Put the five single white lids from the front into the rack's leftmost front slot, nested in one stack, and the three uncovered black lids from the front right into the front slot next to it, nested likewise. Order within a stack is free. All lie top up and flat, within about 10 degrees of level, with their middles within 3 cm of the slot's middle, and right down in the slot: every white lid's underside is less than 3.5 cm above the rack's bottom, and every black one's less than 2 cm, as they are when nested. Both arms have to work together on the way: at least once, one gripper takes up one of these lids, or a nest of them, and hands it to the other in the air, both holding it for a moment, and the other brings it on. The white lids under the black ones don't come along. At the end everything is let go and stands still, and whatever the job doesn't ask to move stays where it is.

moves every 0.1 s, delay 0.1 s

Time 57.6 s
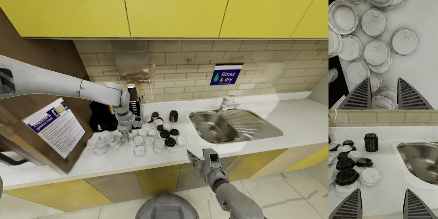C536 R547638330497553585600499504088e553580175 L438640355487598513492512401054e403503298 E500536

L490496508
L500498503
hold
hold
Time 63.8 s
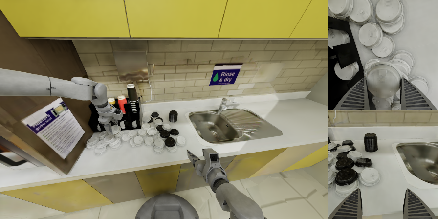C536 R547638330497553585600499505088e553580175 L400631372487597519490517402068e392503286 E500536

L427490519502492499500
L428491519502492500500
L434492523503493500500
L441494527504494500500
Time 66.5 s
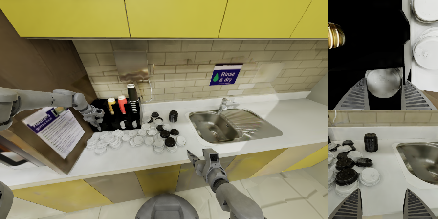C536 R547638330497553585600499505088e553580175 L358647402484590540502541409068e399524299 E500536

L501516500
L501511499
L502506499
L501502499
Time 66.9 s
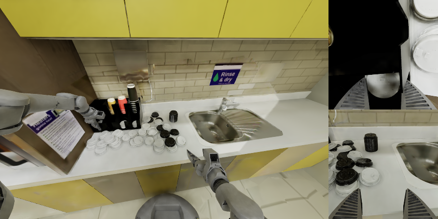C536 R547638330497553585600499505088e553580175 L358650402484590539502540408068e400527301 E500536

hold
hold
L500501502
L500502504
L500502502500501499514
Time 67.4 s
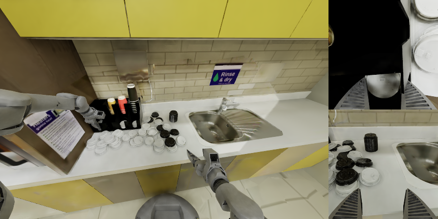C536 R547638330497553585600499505088e553580175 L358650403484590540502541409068e401528302 E500536

L501502499500501499508
L500497499
L500491499
L499480498
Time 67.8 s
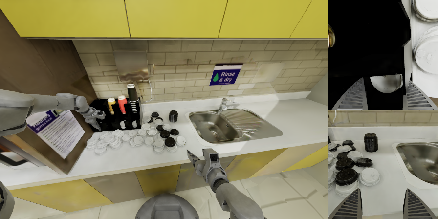C536 R547638330497553585600499505088e553580175 L359649403486590540502541409076e401527301 E500536

L497472497
L497459498496499501500
L497451497493499500500
L499458501495499500500
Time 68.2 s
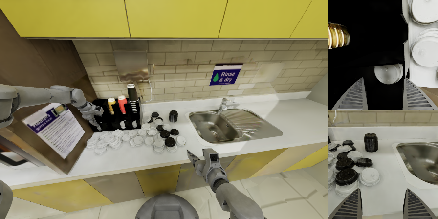C536 R547638330497553585600499505088e553580175 L358636401485593534503535406076e399520300 E500536

L501470504497500500500
L501485502
L501494502
hold
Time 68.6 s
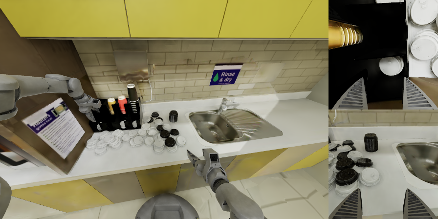C536 R547638330497553585600499505088e553580175 L358629401485594532503532405076e401516300 E500536

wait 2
L503498491498499500500
L505497483497499500500
L508495465494499500500
L513493451492499500500
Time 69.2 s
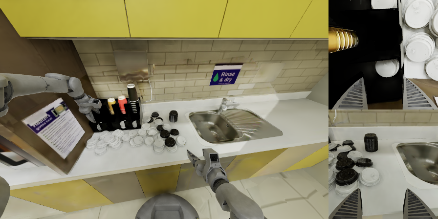C536 R547638330497553585600499505088e553580175 L362629394485595526503527404076e397513296 E500536

L530493459494502500507
L544494471496505500507
L558497483498509500505
L566499490499512500500
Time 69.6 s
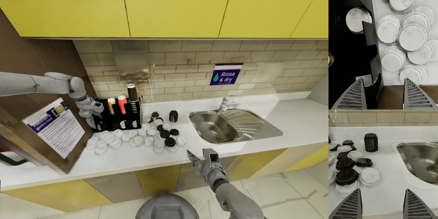C536 R547638330497553585600499505088e553580175 L379628380487597520495520402081e391507287 E500536

L569501492499513501500
L568502492499513501500
L569503493500514501500e506498508
L569503493500514501500e509499512
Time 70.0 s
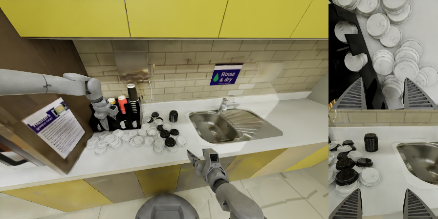C536 R547638330497553585600499505088e553580175 L407627378491597522476519405081e393504288 E500536

L570508489498515501500
L570509489498516501500
L570511488498519501500
L570513487498521502500
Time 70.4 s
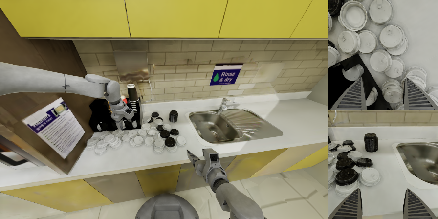C536 R547638330497553585600499505088e553580175 L436630374495598521455517412081e399503294 E500536

L568519484498527502500
L565525481498532501500e521511522
L556532480497529501500e520517521
L549537480497524501500
